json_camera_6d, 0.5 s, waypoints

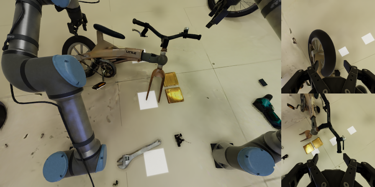R 352 -374 595, -26 26 93, 36 -87 34, 87. L -404 -406 782, -16 46 87, 35 -80 49, 88. Camera 814, 1 -37 -93
{"right": {"position": [0.352, -0.374, 0.595], "rotation": [-0.896, -0.424, -0.132, 0.361, -0.869, 0.339], "gripper": 0.087}, "left": {"position": [-0.404, -0.406, 0.782], "rotation": [-0.924, -0.380, 0.032, 0.347, -0.802, 0.486], "gripper": 0.088}}

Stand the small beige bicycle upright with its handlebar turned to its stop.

{"right": {"position": [0.240, -0.417, 0.765], "rotation": [-0.919, 0.022, -0.395, -0.193, -0.896, 0.399], "gripper": 0.087}, "left": {"position": [-0.404, -0.406, 0.782], "rotation": [-0.925, -0.379, 0.032, 0.346, -0.802, 0.487], "gripper": 0.088}}
